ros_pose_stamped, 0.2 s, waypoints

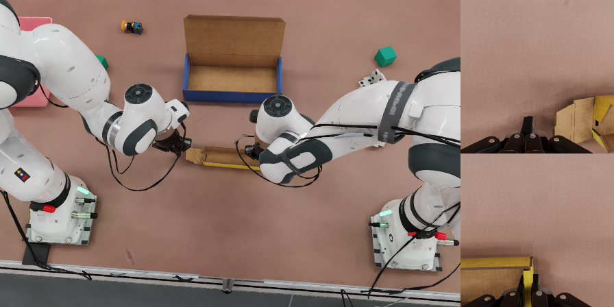R 172 -91 21, 0 -1 -100, -1 -100 1, 10. L 178 189 24, 0 -18 -98, -2 -98 18, 0. Camera -302 3 1166, 39 1 -92, 7 -100 2
right_pose: {position: {x: 0.1722, y: -0.0910, z: 0.0207}, orientation: {x: 1.000, y: -0.006, z: -0.001, w: 0.004}}
right_gripper: {position: 0.0097}
left_pose: {position: {x: 0.1780, y: 0.1894, z: 0.0239}, orientation: {x: 0.996, y: -0.008, z: -0.001, w: 0.089}}
left_gripper: {position: 0.0002}

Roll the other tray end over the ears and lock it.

right_pose: {position: {x: 0.1723, y: -0.0908, z: 0.0209}, orientation: {x: 1.000, y: -0.006, z: -0.001, w: 0.004}}
right_gripper: {position: 0.0000}
left_pose: {position: {x: 0.1779, y: 0.1890, z: 0.0230}, orientation: {x: 0.996, y: -0.011, z: -0.002, w: 0.089}}
left_gripper: {position: 0.0003}
